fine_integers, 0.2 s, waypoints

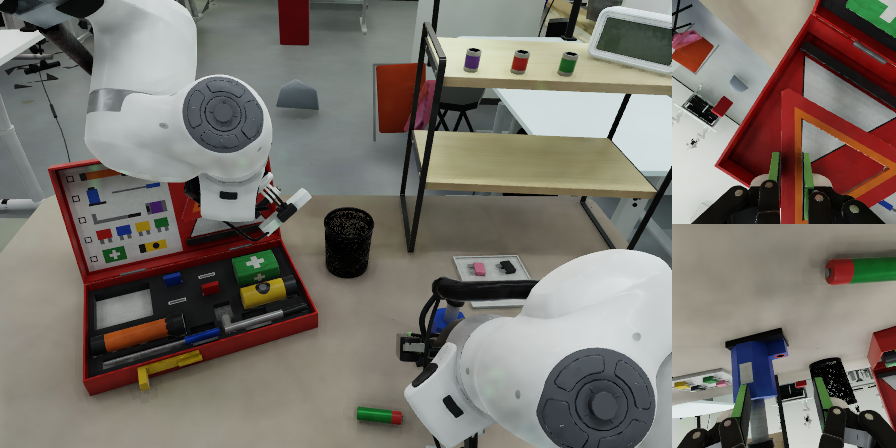R 314 -130 75, 69 8 -72, -1 100 10, 62. L 567 159 184, 76 13 -64, -52 70 -48, 18. Camera -83 26 582, 79 -4 -61, -2 -100 3
31397,-12987,7461,345,23752,1187,6178,56650,15942,18367,-9300,20788,-2720,1761

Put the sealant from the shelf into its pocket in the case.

31560,-14601,7820,-530,23601,1033,6156,56548,15558,16796,-8427,20272,-2924,18
